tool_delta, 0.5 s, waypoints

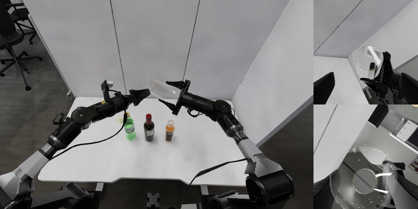R 43 457 454, -88 4 48, -38 55 -74, 71. L -55 431 415, 80 11 59, 46 -74 -50, 98. Camera 898, 1 76 65, 100 -1 0

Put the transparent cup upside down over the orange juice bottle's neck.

R502499500501500500497 L499502516500500500496
